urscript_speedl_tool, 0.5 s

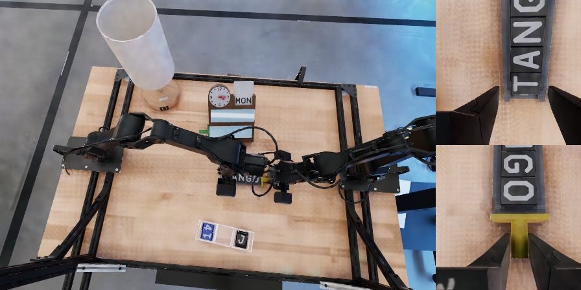R 189 889 184, -50 86 4, 8 0 100, 14. L 37 861 200, 3 100 1, -9 1 -100, 44. Camera 905, 0 94 34, 100 0 0

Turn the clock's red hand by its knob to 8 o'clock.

speedl(in_tool([0.000, 0.000, 0.000, 0.00, 0.00, 0.00]), a=5) # right
rq_move(255) # right
speedl(in_tool([0.070, -0.128, -0.034, 0.49, 0.54, 0.24]), a=5) # left
rq_move(109) # left
